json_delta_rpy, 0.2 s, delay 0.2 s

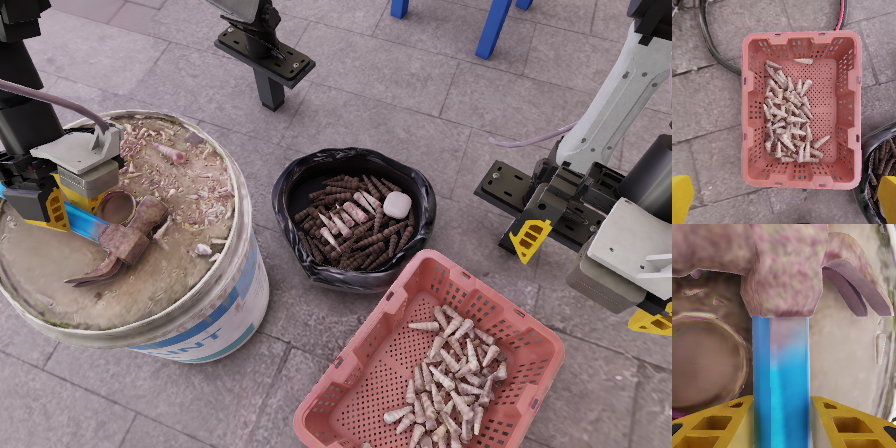R 494 -132 382, 35 43 -83, 88 16 45, 26. L 278 353 465, 48 0 -88, -2 -100 -1, 94. Camera 512 262 845, -36 -28 -89, -59 81 -1

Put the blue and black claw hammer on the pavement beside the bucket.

{"right": {"position": {"x": -13.5, "y": -6.6, "z": 37.2}, "rotation": {"roll": 0.9, "pitch": -1.9, "yaw": 0.4}, "grip": 0.00}}
